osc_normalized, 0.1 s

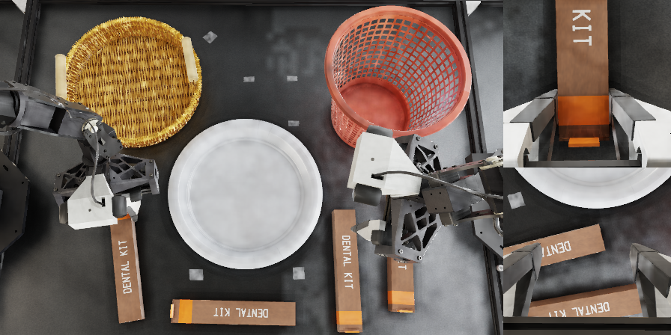R -18 -156 157, 11 42 -90, 97 -24 0, 65. L -12 211 16, -45 -7 -89, -16 99 1, 35. Camera -155 2 803, 28 -1 -96, 0 -100 1

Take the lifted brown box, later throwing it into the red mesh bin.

[0.000, 0.000, 0.000, 0.000, 0.000, 0.000, -1.00, 0.005, -0.010, 0.019, -0.006, 0.000, 0.010, 1.00]
